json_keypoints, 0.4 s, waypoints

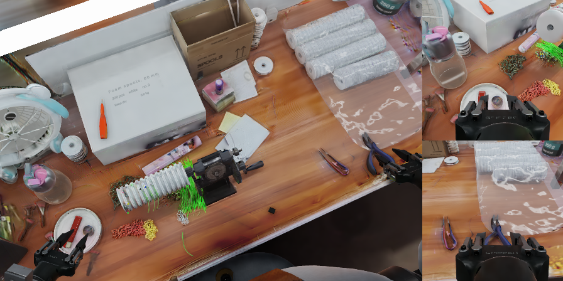R 229 -481 54, 71 -6 -71, -8 -100 0, 47. L 348 301 67, 54 -45 -71, -64 -77 0, 35. Camera 118 60 1018, 32 -14 -94, -40 -92 0
{"right": {"points": [144.3, -474.0, 138.3, 231.9, -447.6, 53.6, 226.3, -514.8, 53.8]}, "left": {"points": [283.5, 355.1, 152.3, 330.6, 279.8, 66.9, 366.2, 322.4, 67.0]}}

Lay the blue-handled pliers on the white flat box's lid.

{"right": {"points": [171.3, -476.0, 106.2, 258.9, -449.0, 21.5, 253.3, -517.2, 21.7]}, "left": {"points": [283.8, 354.6, 152.8, 330.2, 278.9, 67.4, 366.4, 321.7, 67.5]}}
